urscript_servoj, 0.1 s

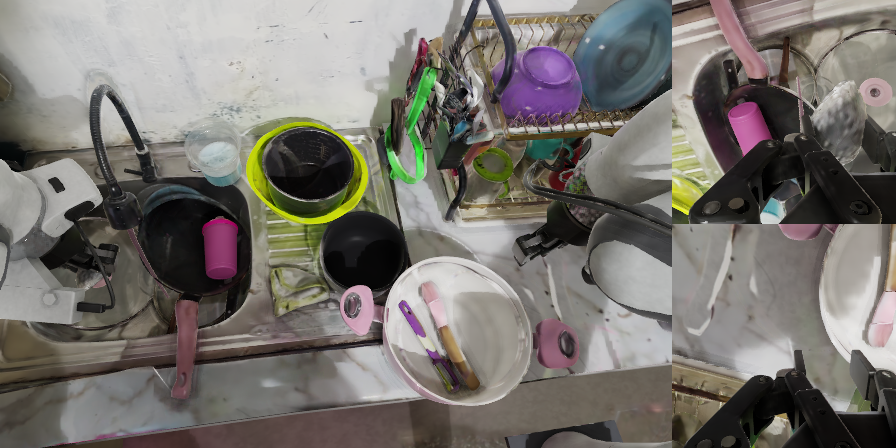R joints 18 -32 -10 -163 -8 132 -1, 332 -326 203, 1 0 -100, -26 97 0, 40. L joints -24 -24 20 -159 11 142 -3, 388 346 188, 10 -1 -100, 21 98 1, 39. Camera 117 53 809, 44 -11 -89, -13 -99 6
servoj([0.3187, -0.5646, -0.1701, -2.8435, -0.1353, 2.2977, -0.0171]) # right
rq_move(138) # right
servoj([-0.4179, -0.4216, 0.3419, -2.7835, 0.1953, 2.4792, -0.0565]) # left
rq_move(142) # left

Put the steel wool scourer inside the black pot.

servoj([-0.5045, -0.3965, 0.1512, -2.7605, 0.1110, 2.4513, -0.3791]) # left
rq_move(255) # left
